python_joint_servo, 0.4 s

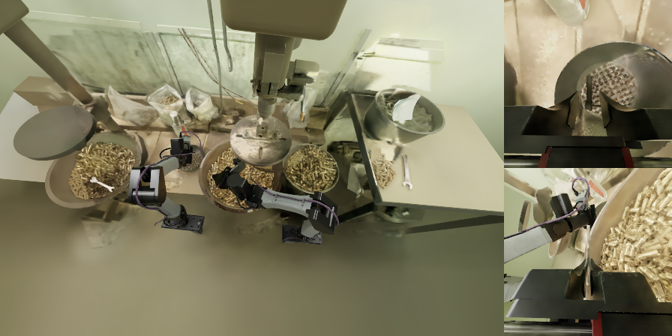R joints 73 95 63 14 24 59, 192 153 219, 65 71 -27, 31 -58 -76, 5. L joints 8 91 44 -1 -8 10, 365 401 46, 64 23 -73, 11 -97 -22, 44. Camera -119 -14 939, 46 0 -89, 9 -99 5
right.servo_j([1.273, 1.657, 1.103, 0.250, 0.424, 1.033])
right.gripper.move(0.005)
left.servo_j([0.148, 1.588, 0.767, -0.010, -0.137, 0.169])
left.gripper.move(0.044)

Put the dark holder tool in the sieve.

right.servo_j([1.273, 1.654, 1.098, 0.245, 0.422, 1.034])
right.gripper.move(0.000)
left.servo_j([0.040, 1.393, 1.057, -0.525, -0.071, 0.053])
